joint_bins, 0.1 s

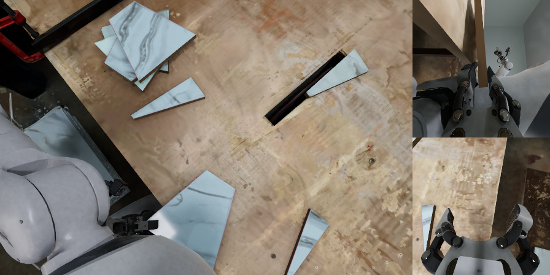R joints -79 -51 111 -126 -38 -5 79, 453 -343 164, 78 21 -59, 28 -96 2, 121. L joints -50 26 156 -118 32 -37 70, 48 151 40, 86 -50 -7, 6 -4 100, 18. Camera 180 129 753, 14 18 -97, 82 -57 2

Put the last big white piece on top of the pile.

128 128 128 128 128 128 128 255 134 127 119 124 128 127 125 0
